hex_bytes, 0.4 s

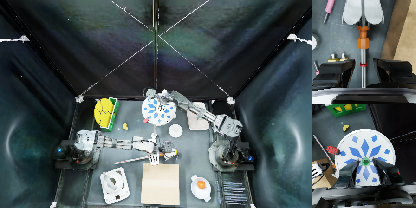R 21 1004 460, -36 92 15, 35 -2 94, 42. L -4 1150 197, 12 99 1, 16 -1 -99, 31. Camera 1250, 1 90 43, 100 -1 0

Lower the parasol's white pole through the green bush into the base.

8477F97B681280C80858A7B57F39898137D77F785B
